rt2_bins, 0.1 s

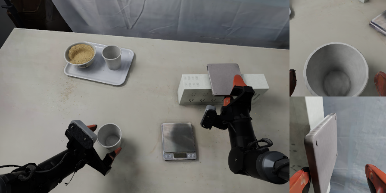R 396 -218 151, 98 -3 -17, 18 3 98, 72. L 226 146 78, 67 -44 -60, -57 -82 -3, 94. Camera 61 7 642, 50 6 -86, 12 -99 0

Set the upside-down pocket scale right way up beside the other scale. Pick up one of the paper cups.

0 129 128 128 128 128 128 82 129 128 127 128 128 128 20
